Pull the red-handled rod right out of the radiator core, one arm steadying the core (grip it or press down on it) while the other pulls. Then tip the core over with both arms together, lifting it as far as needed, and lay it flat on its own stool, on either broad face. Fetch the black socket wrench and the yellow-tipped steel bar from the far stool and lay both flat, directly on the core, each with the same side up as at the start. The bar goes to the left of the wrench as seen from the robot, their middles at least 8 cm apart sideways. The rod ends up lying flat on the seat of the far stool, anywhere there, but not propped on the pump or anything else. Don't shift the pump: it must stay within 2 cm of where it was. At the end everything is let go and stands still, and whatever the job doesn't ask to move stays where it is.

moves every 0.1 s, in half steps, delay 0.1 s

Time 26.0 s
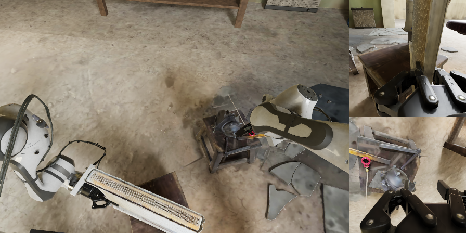C554 R573691365474595516416485448062e599577249 L439729301591517462462499408023e381599312

R397378384501478492506
R395378387501478494500
R395378389501480494507
R393380389502480496500
R390380391502482496507
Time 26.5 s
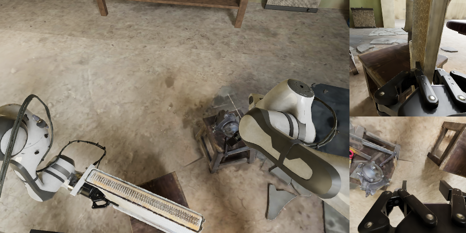C554 R554670342479597511426492433073e589577221 L439729301591517462462499408023e381599312

R386378392500480496500
R382374394500480498506
R382372396500480498500
R382372398498480498507
R382374398498478496500
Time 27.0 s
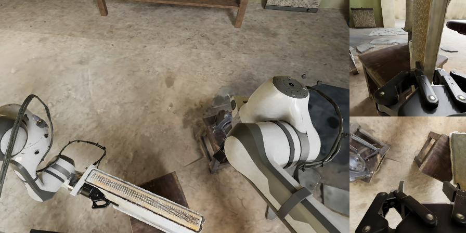C554 R537652324483598509435495424080e587581205 L439729301591517462462499408023e381599312

R382376396498478496507
R382378396497476494500
R387404384497476492506
R391428371497474492500
R407470365497476492500
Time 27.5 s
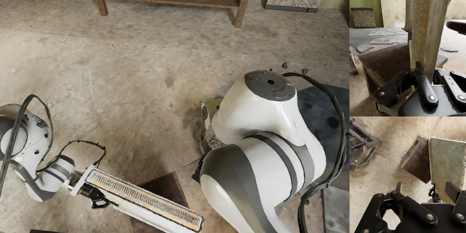C554 R515634301487599505448498414089e589584197 L439729301591517462462499408023e381599312

R423502364497476492500
R440520378497480494500
R452528391496484496500
R465522415496488500500
R471516433496492502500
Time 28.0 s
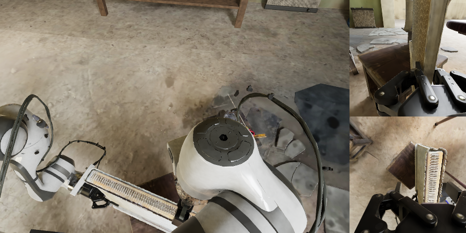C554 R506638282494600504460501409089e591586193 L439729301591517462462499408023e381599312

R477502456496496504500
R479494470497498506500
R480488480497500508500
R478486482497500508500
R478484482497500508500
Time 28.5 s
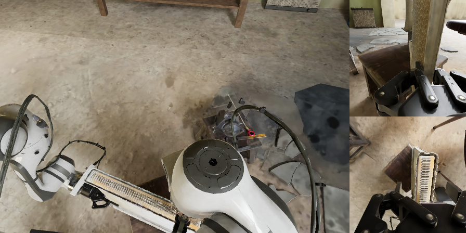C554 R505641277495600504462502408089e592588190 L439729301591517462462499408023e381599312

R478484482497500508500
R482484486497500506500
R487486491
R492488497
R496490498
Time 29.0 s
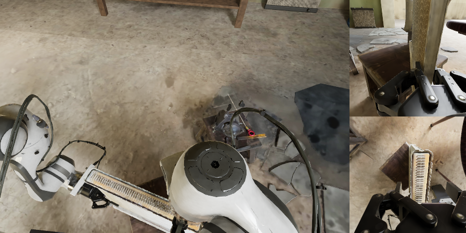C554 R503640275492600503462499408089e593588190 L439729300591517462462499408023e381599312

R498494500
hold
hold
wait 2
R504526498
R510548497
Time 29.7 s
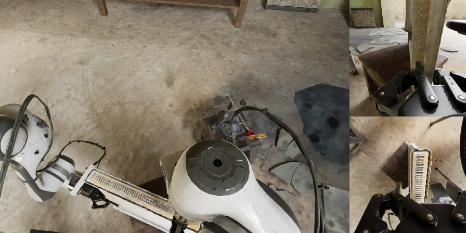C554 R502639275492600502462499408089e593588190 L439729300591517462462499408023e381599312

R510574499
R508592501
R503590508
R499580510506498501500
R499554510508498501500
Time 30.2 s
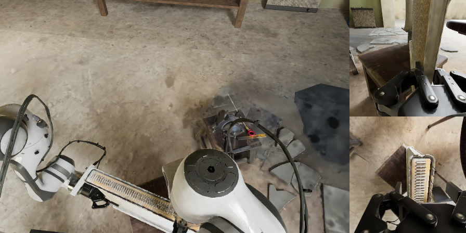C554 R503651273493600499461496408089e594588190 L439729300591517462462499408023e381599312

R499534510508498503500
R499520510506496503500
R499514512506498503500
R499512512506498503460
R499512512506498503460
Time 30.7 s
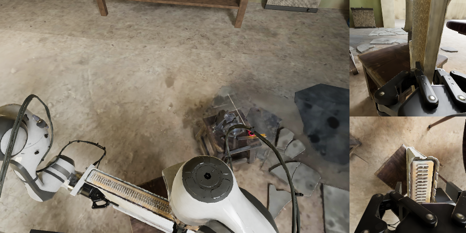C554 R503654273493600499461497408088e594588189 L439729300591517462462499408023e381599312

R501512510506496501460
R503508506506498501460
R502504502504498500460
R504500500504500500460
R504498500502500500460
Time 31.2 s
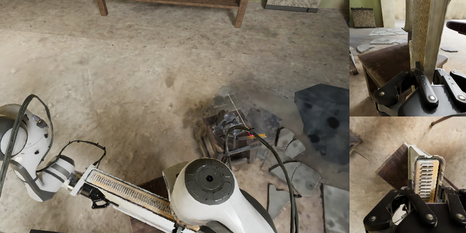C554 R503656274492600501462498408049e594588189 L439729300591517462462499408023e381598312

R504498502502500500460
R504498502502500500460
R502498504
R502498504
R502498504
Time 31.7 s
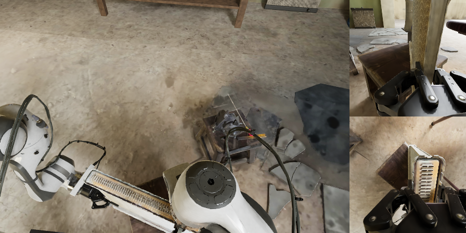C554 R503656274492600502462499408049e594588188 L439729300591517462462499408023e381598311

R502498504
R502498504
R502498504
R502498504
R502498504
R502498504
R502498504
R502498504
R502498504
R502498504
R502498504
R508486515492504503490 L500488502490504505490
R513472527483510506490 L502474502481510508490
R530476551460522518490 L498466504462524520490
R540482568439534529490 L490460503445536528490
R546514573424540542490 L481468510434544537490
R550544575419544549490 L473478515428548544490
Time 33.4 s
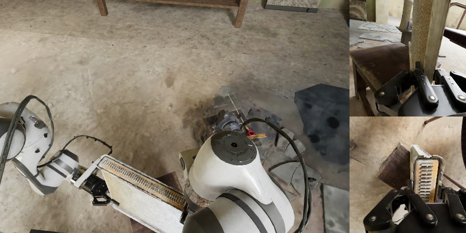C554 R510654281483598489453483413049e594586193 L440725301585517451455477414023e383597310

R546576557421542551490 L468492518433548548490
R541594540425542552490 L464502520437546545490
R530606521433540552490 L464512522442544543490
R521612512439538551490 L465516528448542542490
R514614502447536548490 L467520534454540539490
